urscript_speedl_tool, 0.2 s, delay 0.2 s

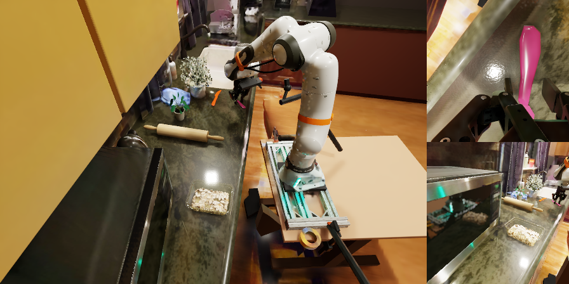R 156 830 1124, 2 100 -3, -88 0 -47, 40. Camera 841, 0 73 69, 100 0 0

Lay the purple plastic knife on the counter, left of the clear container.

speedl(in_tool([-0.001, -0.002, 0.000, 0.00, -0.01, 0.00]), a=5)
rq_move(140)
